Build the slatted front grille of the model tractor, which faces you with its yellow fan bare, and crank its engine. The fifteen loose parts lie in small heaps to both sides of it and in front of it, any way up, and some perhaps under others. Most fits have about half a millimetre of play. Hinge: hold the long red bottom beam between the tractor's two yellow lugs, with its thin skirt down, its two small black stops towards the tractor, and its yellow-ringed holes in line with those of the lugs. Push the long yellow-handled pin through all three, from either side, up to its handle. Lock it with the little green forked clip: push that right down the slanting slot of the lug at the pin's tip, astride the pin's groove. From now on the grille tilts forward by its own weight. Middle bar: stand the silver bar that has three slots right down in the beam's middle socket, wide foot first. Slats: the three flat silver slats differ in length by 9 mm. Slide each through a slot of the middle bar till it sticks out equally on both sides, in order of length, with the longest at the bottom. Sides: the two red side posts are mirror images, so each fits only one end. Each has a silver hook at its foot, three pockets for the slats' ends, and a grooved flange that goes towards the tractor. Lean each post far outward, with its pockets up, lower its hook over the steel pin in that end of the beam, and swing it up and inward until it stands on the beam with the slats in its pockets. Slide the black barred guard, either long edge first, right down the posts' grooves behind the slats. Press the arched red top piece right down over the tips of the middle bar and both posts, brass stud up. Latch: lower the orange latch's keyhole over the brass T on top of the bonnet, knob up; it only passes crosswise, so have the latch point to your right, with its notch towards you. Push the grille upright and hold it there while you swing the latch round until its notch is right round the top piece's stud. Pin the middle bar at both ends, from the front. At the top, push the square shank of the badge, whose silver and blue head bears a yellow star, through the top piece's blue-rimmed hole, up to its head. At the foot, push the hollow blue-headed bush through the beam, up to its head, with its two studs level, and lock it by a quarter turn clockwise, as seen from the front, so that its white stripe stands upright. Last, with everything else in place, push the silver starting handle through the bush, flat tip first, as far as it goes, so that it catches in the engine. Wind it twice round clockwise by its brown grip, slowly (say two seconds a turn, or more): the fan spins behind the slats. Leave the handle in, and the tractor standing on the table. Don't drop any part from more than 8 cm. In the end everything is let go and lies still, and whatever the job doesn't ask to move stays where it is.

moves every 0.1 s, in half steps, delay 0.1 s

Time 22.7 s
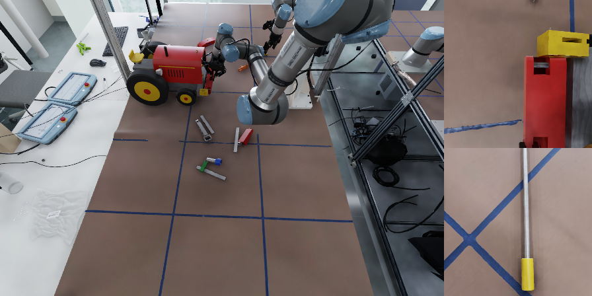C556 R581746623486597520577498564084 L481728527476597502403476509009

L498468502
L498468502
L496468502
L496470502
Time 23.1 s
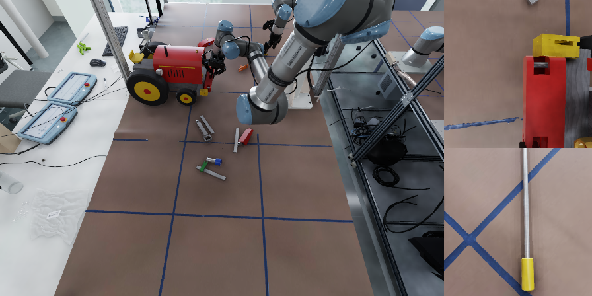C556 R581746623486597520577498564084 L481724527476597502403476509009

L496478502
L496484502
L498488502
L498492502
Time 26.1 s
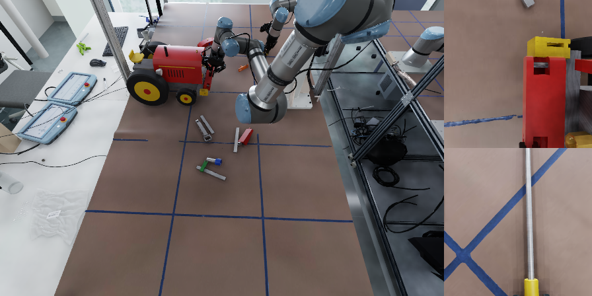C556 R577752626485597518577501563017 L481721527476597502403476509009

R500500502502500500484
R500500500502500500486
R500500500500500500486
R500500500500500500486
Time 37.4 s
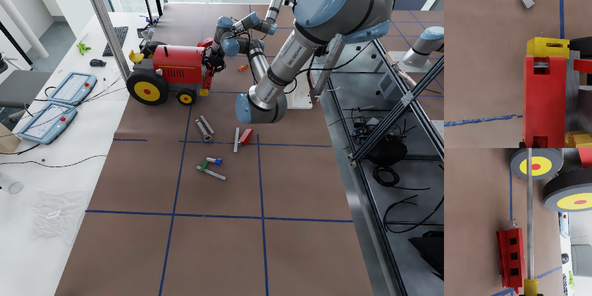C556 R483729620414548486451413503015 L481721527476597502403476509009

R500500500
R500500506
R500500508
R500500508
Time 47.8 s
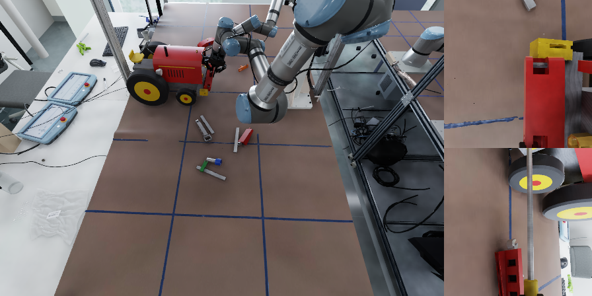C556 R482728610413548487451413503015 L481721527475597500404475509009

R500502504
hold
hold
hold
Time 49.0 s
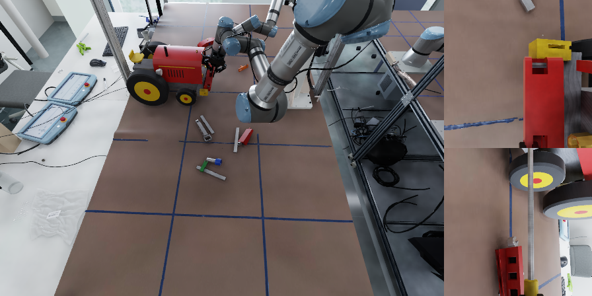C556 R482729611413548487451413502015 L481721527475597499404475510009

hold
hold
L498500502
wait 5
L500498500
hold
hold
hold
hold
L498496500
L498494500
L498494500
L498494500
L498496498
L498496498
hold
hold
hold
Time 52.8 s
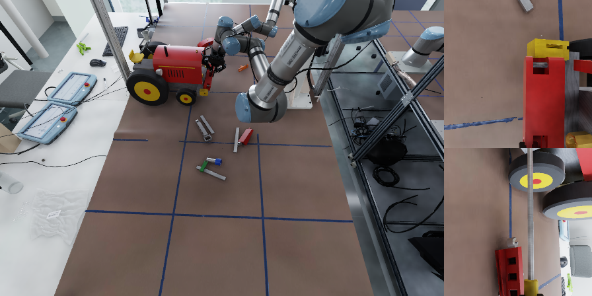C556 R482728610413548487451413502015 L481721527475597499404475510009

R497500472
R496500468
R498500466
R500500500500500500490
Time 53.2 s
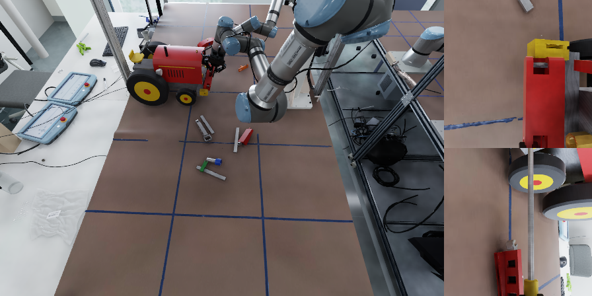C556 R481729609413548489452412501015 L481721527475597499404475510009

R500500500
R502500502
R502500502
R500500502
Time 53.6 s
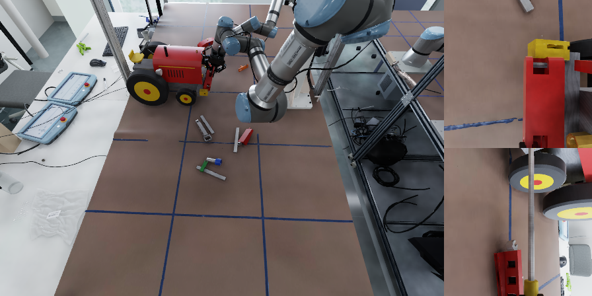C556 R482729609413548488452412502015 L481721527475597499404475510009

hold
hold
hold
R502500502 L500500502
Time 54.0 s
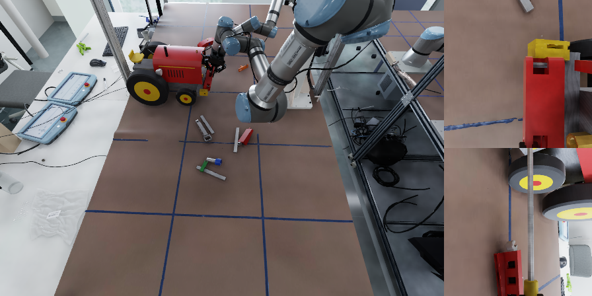C556 R482728609413548488452412502015 L481721527475597499404475510009

R504500502502502500490 L500498502
R506500502
R508500502502504500490
R508502502
R506502500
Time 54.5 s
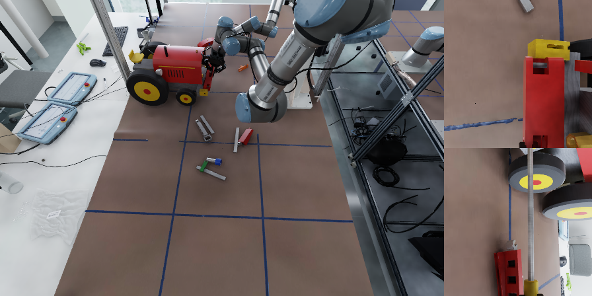C556 R482728609413548489452412502015 L481721527475597499404475510009

R504502498
hold
hold
hold
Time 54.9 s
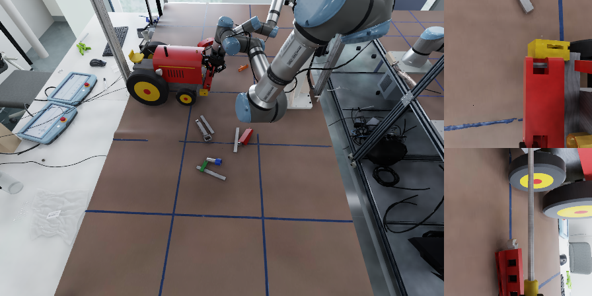C556 R482729609413548490452412502015 L481721527475597499404475510009

hold
hold
hold
hold
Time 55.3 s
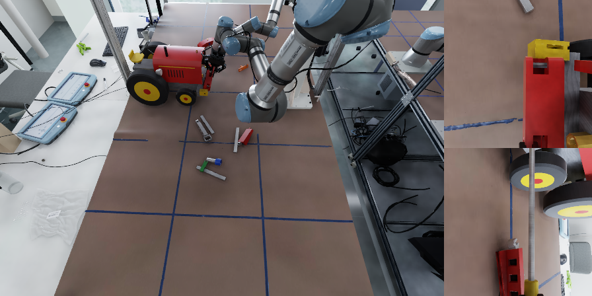C556 R483729609413548490452413502015 L481721527475597499404475510009

R502498498
R502498498498500500490
R502498496
R500498494
R500498490
R499498488
R499498488
R497498488
R497500488
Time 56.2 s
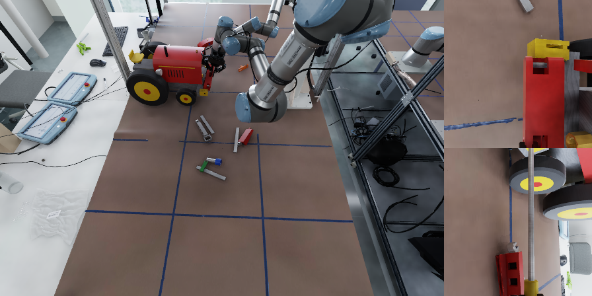C556 R483728608413548490452413502015 L481721527475597499404475510009

R497500486
R497500486
R497500488
R497500488
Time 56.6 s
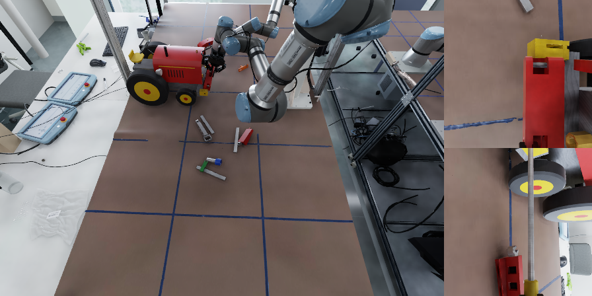C556 R483728606413548489452413503015 L481721527475597499404475510009

R497500488
R497500488
R497500488
R499500488
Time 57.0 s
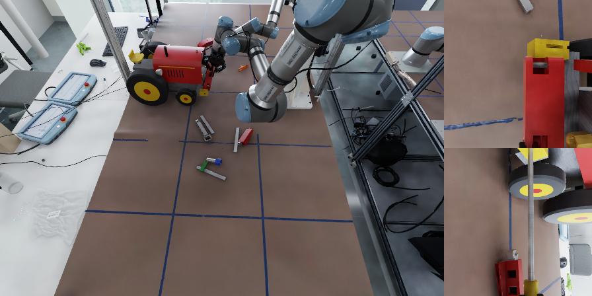C556 R482728604413548489452413503015 L481721527475597499404475510009

R499500488
R499500488
R499500486
R497500484
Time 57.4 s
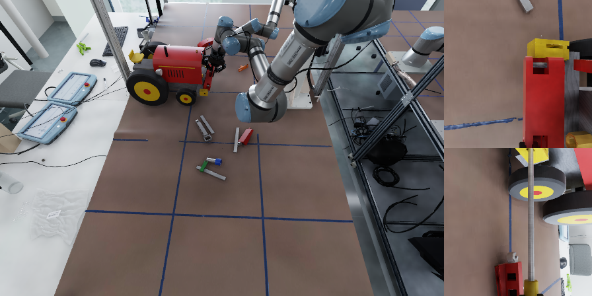C556 R482728603413548490452412502015 L481721527475597499404475510009

R497500484
R497500484
R499500484
R499500488
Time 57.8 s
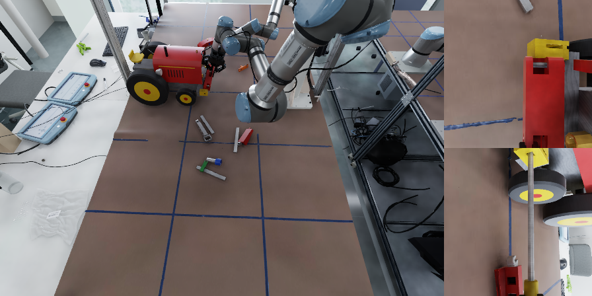C556 R482728601413548490452413502015 L481721527475597499404475510009

R500500492
R500500494
R500500496
hold
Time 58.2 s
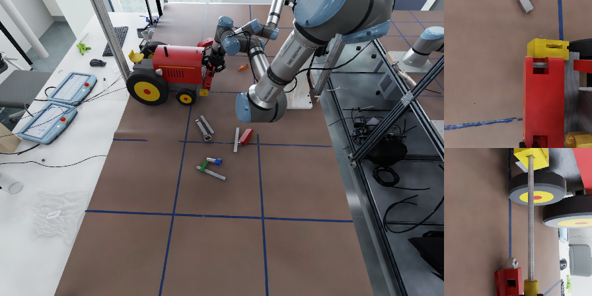C556 R482728600413548490452412502015 L481721527475597499404475510009

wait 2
R500500498498500500515
R500500498498500500515
R500500498498500500515
R500500498500500500515
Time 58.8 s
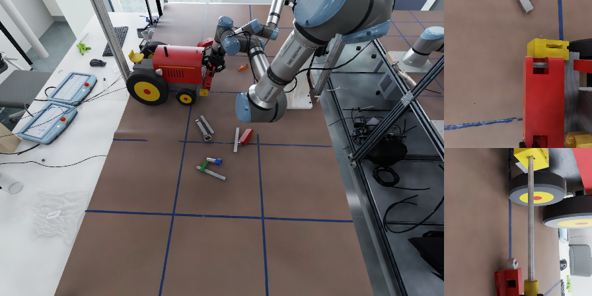C556 R482728600413548490452413502016 L481721527475597499404475510009

R500500500500500500513
hold
hold
hold
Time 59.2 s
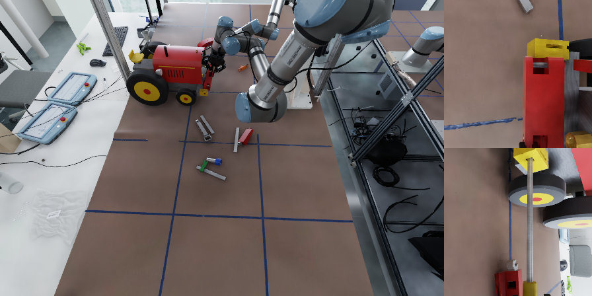C556 R482728600413548489452413503029 L481721527475597499404475510009

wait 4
R501500522
R504500544
R503500552487498489500
R503502552477494477500
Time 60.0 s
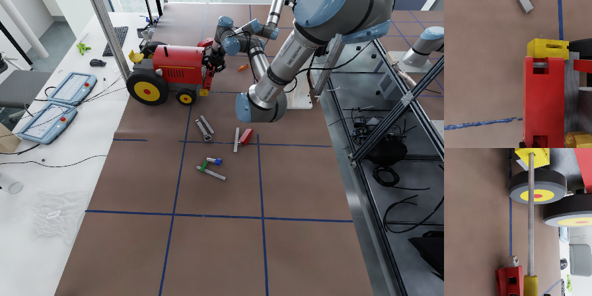C556 R482729603413548490451413502029 L481721527475597499404475510009

R500504538460490462500
R499504526450486450500
R499504516441484443500
R498502508437482437500
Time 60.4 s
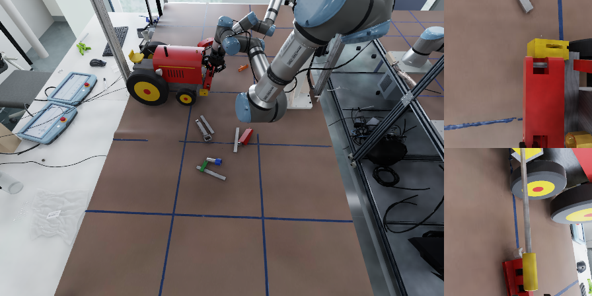C556 R482730608423559477437423514029 L481721527475597499404475510009

R498504508435482435500
R500502506433482435500
R500500504433482433500
R500498504433482433500
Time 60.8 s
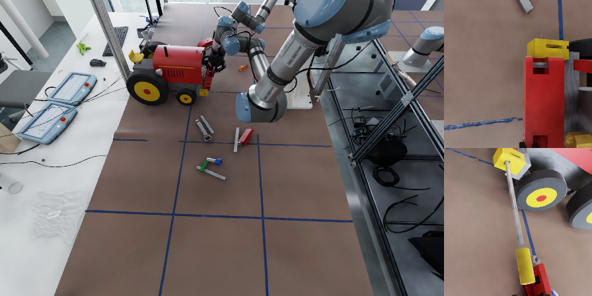C556 R481731609442568455418449527029 L481721527475597499404475510009

R500498506441482443500
R500496506450484450500
R500496506466488466500
R500496504479492479500
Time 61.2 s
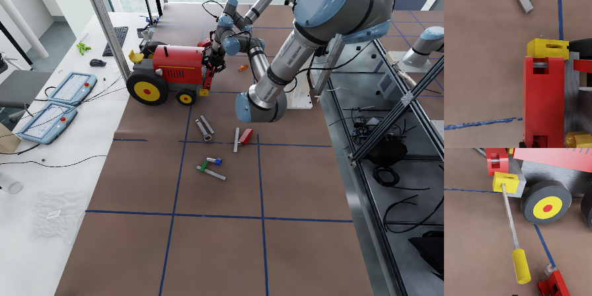C556 R481731610462566435408477530029 L481721527475597499404475510009

R500498502489496489500
R500498500494498494500
hold
hold
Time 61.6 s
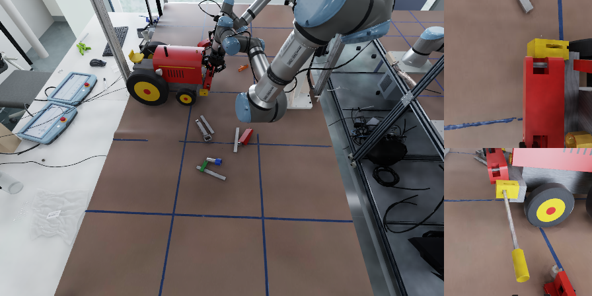C556 R482731610466565432406483529029 L481721527475597499404475510009

hold
hold
hold
hold
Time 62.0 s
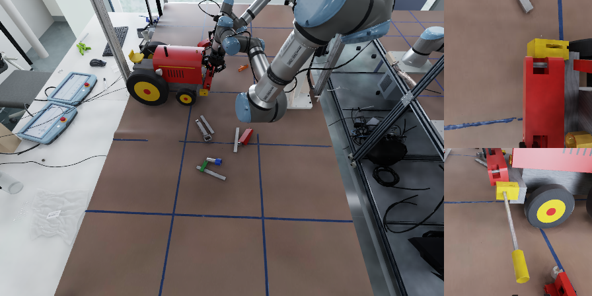C556 R481730610467564431406483529029 L481721527475597499404475510009

hold
R500502500502500500471
R500502500502500500471
R500502492502500500471
R499502486
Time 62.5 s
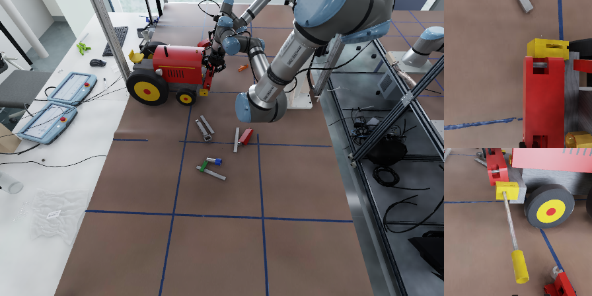C556 R481731610467565431406483529019 L481721527475597499404475510009

R499502480500500500482
R499502474
R499500472
R499500470
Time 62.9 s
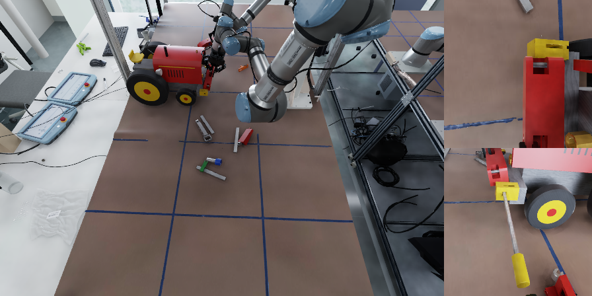C556 R481731608467565432406483529000 L481721527475597499404475510009

R499498472
R499498472
R499498472
R501498470
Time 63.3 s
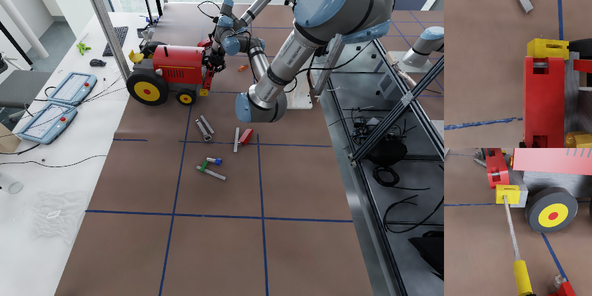C556 R481731605467565432406483530000 L481721527475597499404475510009

R501498470
R500498466
R500500500500500500500
R500500500
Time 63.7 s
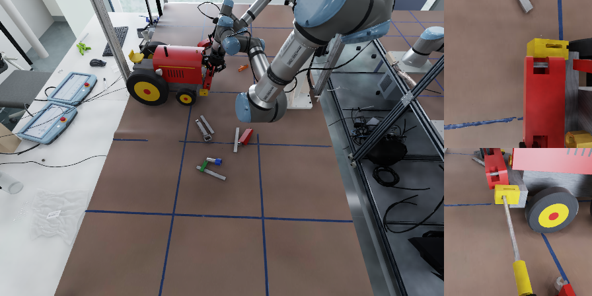C556 R480731604466566432406483530000 L481720527475597499404475510009

R500498504
hold
R500500504
R500500504
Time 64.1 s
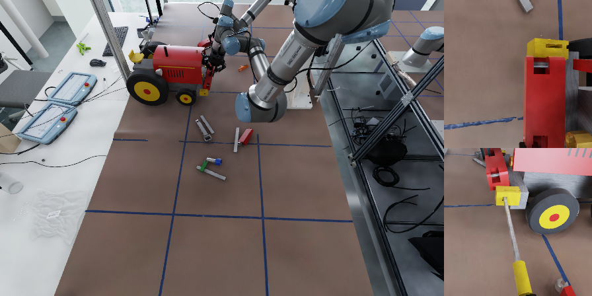C556 R480731603466565432406483530000 L481720527475597499404475510009

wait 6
R500498496
R500496492
R500494490 L502504498
R501492486 L502504498
R501494482 L502504498
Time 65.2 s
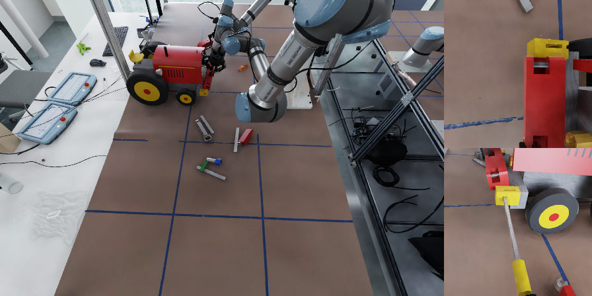C556 R480731604466565432406483530000 L481720527475597499404475510009

R501496478 L502504498
R501498476 L502504498
R501498474 L502504498
R499498472 L502504498
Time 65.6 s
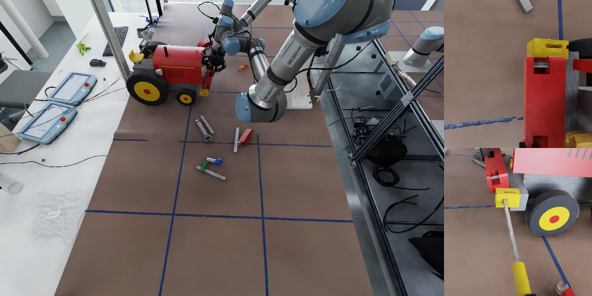C556 R480730602466565432406483530000 L481720527475597499404475510009

R499496470 L502504498
R499498472 L502504498
R499498470 L502504498
R499498472 L502504498
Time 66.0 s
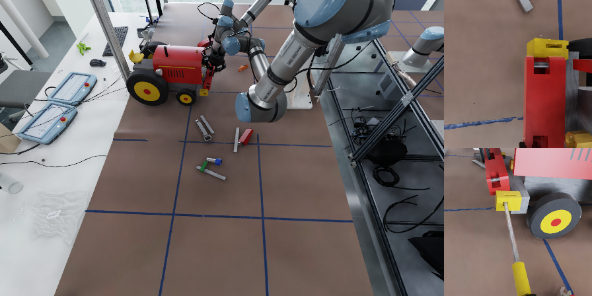C556 R480730599466565432406483530000 L481720527475597499404475510009

R499498472 L502504498
R501498470 L502504498
R499498474 L502504498
R501498470 L502504498
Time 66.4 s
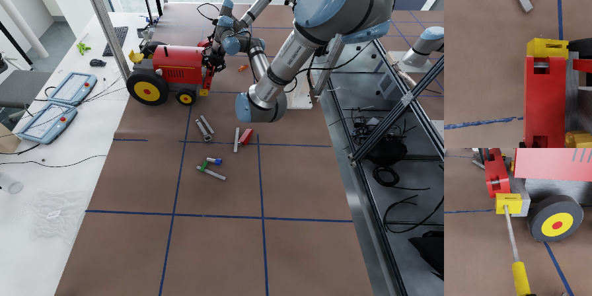C556 R480730597466565432406483530000 L481720527475597499404475510009

R499498472 L502504498
R499500474 L502504498
R499498472 L502504498
R501498472 L502504498
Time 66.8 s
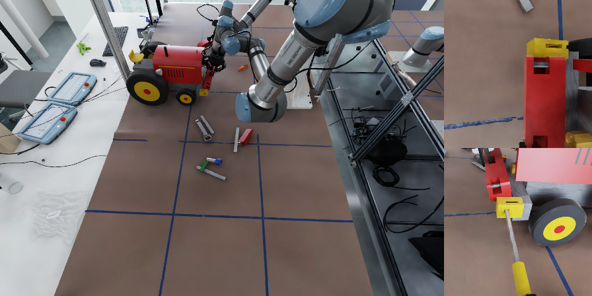C556 R479730595466565432406483530000 L481720527475597499404475510009

R501498470 L502504498
R499498472 L502504498
R499498474 L502504498
R501498472 L502504498
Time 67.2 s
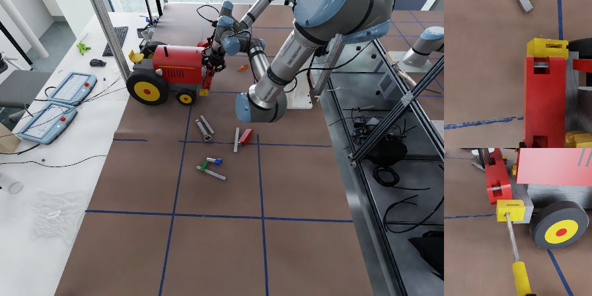C556 R479730592466565432406483530000 L481720527475597499404475510009

R501498472 L502504498
R499498474 L502504498
R501498472 L502504498
R501498470 L502504498
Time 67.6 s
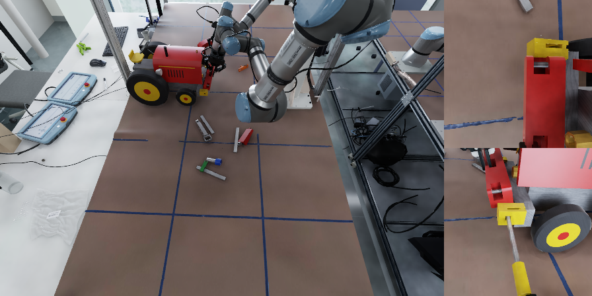C556 R479730589466565432406483530000 L481720527475597499404475510009

R499498470 L502504498
R499500474 L502504498
R499500472 L502504498
R499498470 L502504498
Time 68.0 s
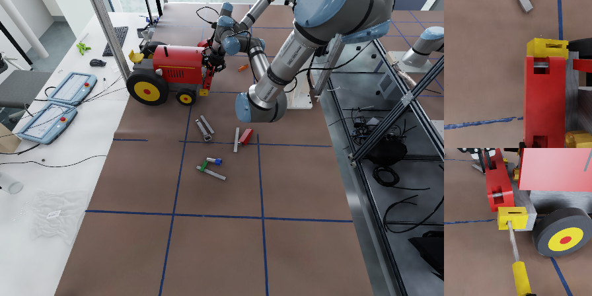C556 R479730586466565432406483530000 L481720527475597499404475510009

R499500474 L502504498
R501498472 L502504498
R501498472 L502504498
R501498472 L502504498
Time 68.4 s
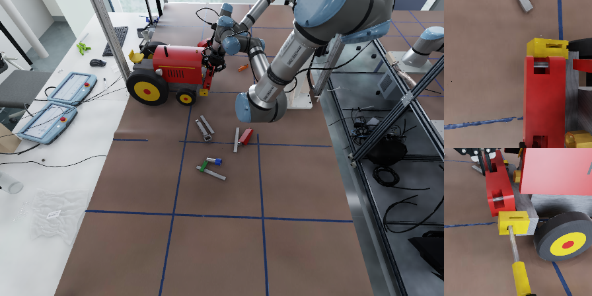C556 R478730584466565432406483530000 L481720527475597499404475510009

R501498472 L502504498
R499500474 L502504498
R501500474 L502504498
R499498472 L502504498
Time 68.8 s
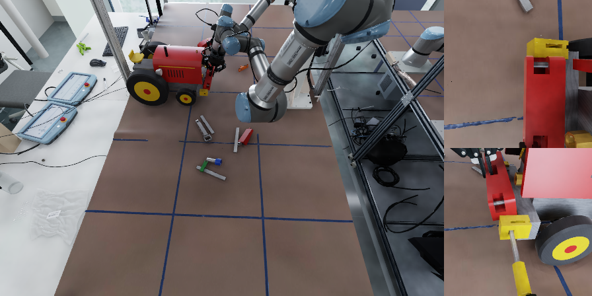C556 R478730582466565432406483530000 L481720527475597499404475510009

R499500474 L502504498
R501498472 L502504498
R499500472 L502504498
R499500474 L502504498
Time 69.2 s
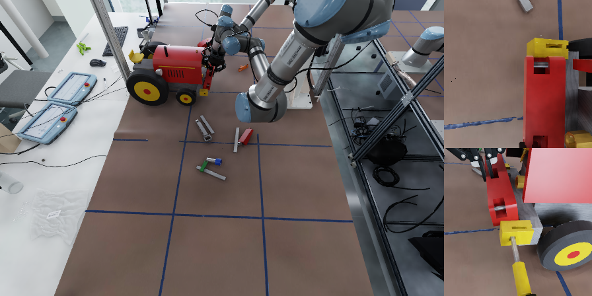C556 R478730579466565432406483530000 L481720527475597499404475510009

R501500472 L502504498
R501500474 L502504498
R501500476 L502504498
R501500480 L502504498
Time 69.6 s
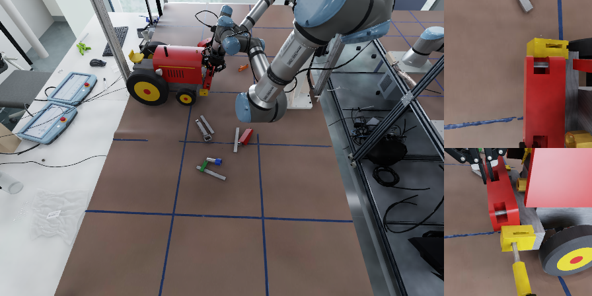C556 R478730576466565432406483530000 L481720527475597499404475510009

R501500484 L502504498
R501498486 L502504498
R502498490 L502504498
R502498492 L502504498
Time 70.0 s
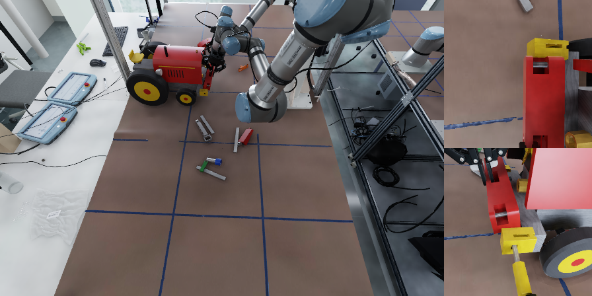C556 R477730575466565432406483530000 L481721527475597499404475510009

R502498492 L502504498
R502498492 L502504498
R502498492 L502504498
R502498490 L502504498500500500514
R502498490 L502504498500500500505
R501500488 L502504498500500500505
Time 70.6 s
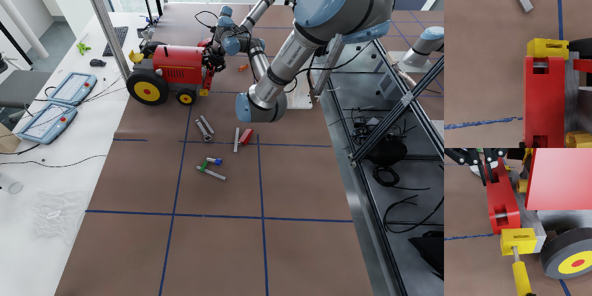C556 R477730575466565432406483530000 L481721527475597499404475510009

R501500488 L502504498500500500505
R502500490 L502504498
R501500488 L502504496498500500495
R501500488 L500502496
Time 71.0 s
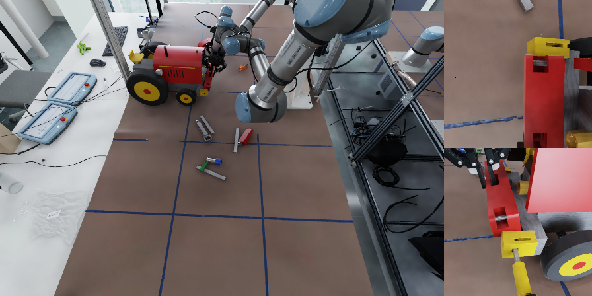C556 R477730574466565432406483530000 L481721527475597500404475510013

R502500490
R501500488
R501500488
R501500488
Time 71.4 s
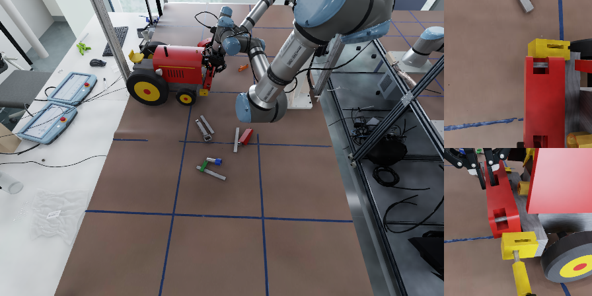C556 R477730573466565432406483530000 L481721527475597499404475510013

R501500488
R501500488
R501500488
R501500488
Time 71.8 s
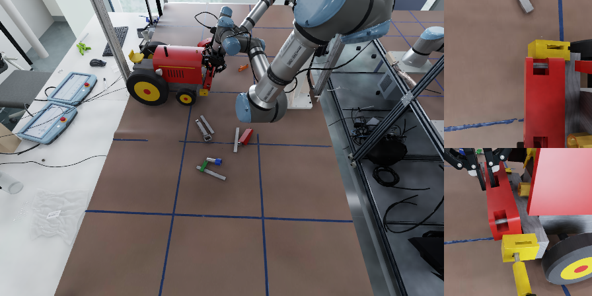C556 R477730572466565432406483530000 L481721527475597499404475510013

R501502488
R501502488
R501502488
R501502488
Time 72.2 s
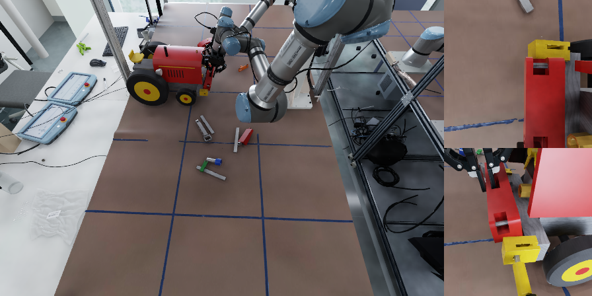C556 R477730571466565432406483530000 L481721527475597499404475510013

R502500490
R502500490
R502500490
R501500488
